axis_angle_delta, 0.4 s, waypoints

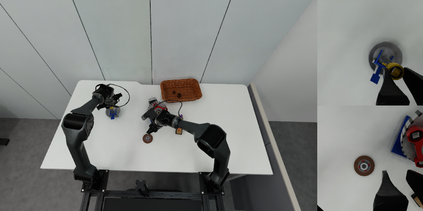R 293 -1 111, 23 21 -95, 72 -69 2, 37. L 423 286 125, 18 15 -97, 64 -77 0, 28. Camera -117 -13 1014, 52 -1 -85, 2 -100 2

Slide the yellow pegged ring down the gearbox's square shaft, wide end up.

right position: -4.1 4.9 -6.1; rotation: -0.28 0.36 0.89 7.5; gripper: 3.8
left position: 0.3 0.5 -0.2; rotation: 0.78 -0.53 0.34 0.8; gripper: 0.0
